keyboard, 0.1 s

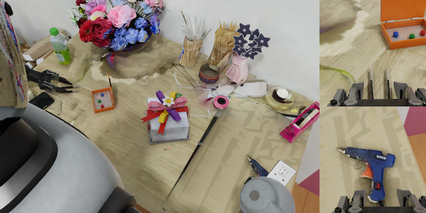R 305 745 236, 35 87 35, 72 -1 -70, 46. L -402 831 712, 83 56 5, 6 0 -100, 46. Camera 848, 0 81 59, 100 0 0

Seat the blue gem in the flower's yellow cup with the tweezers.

L> d1 f1
